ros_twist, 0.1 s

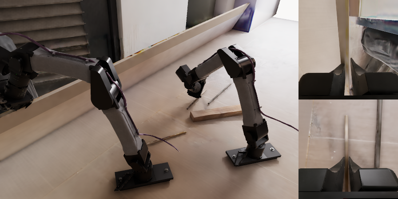R 448 -180 19, 52 -60 -60, -76 -65 0, 9. L 199 634 248, 11 50 -86, 74 54 41, 10. Camera -541 340 746, 80 -19 -57, -23 -97 0

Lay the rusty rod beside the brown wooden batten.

right_twist: {linear: {x: -0.002, y: -0.004, z: 0.000}, angular: {x: 0.00, y: 0.00, z: 0.00}}
right_gripper: {position: 0.044}
left_twist: {linear: {x: 0.000, y: 0.000, z: 0.000}, angular: {x: 0.00, y: 0.00, z: 0.00}}
left_gripper: {position: 0.000}
